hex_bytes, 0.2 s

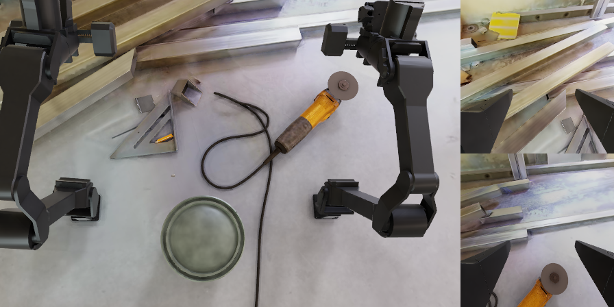R 357 685 478, 0 65 76, 100 -2 1, 86. L -248 701 449, 0 69 72, 100 -2 2, 86. Camera 966, 10 96 26, 99 -11 0

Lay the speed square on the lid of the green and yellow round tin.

8008008008008008000006109958467E86E3786000
